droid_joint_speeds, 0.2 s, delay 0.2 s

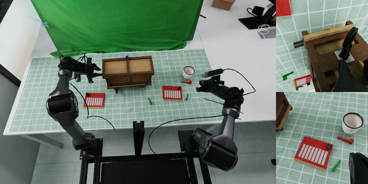R joints -32 54 -41 42 53 -65, 262 -320 236, 72 19 -67, 25 -97 0, 0. L joints 11 99 -76 -38 60 -62, 401 252 167, 34 -50 -80, 93 7 35, 27. Camera -170 45 951, 48 -3 -88, -5 -100 1

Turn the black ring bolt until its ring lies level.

[0.00, 0.00, 0.00, 0.01, 0.00, 0.00, 1.00, -0.08, 0.08, 0.06, -0.05, -0.15, 0.04, 0.71]
